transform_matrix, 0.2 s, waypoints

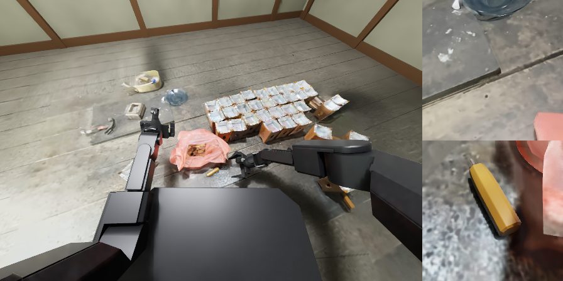R 439 -96 81, -6 79 -61, 99 11 5, 99. L 605 271 258, 85 10 -52, 2 -99 -15, 99. Base. Camera 216 25 769, 50 -1 -87, 0 -100 1
right matrix: -0.110 0.992 -0.057 0.439 0.600 0.112 0.792 -0.096 0.793 0.053 -0.607 0.081; gripper: 0.099
left matrix: 0.527 0.023 0.850 0.605 -0.115 -0.988 0.098 0.271 0.842 -0.150 -0.518 0.258; gripper: 0.099
base: 0.000 0.000 0.000

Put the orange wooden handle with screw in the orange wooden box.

right matrix: -0.113 0.992 -0.061 0.439 0.598 0.117 0.793 -0.093 0.793 0.053 -0.607 0.081
left matrix: 0.529 0.022 0.849 0.605 -0.115 -0.989 0.097 0.271 0.841 -0.149 -0.520 0.258
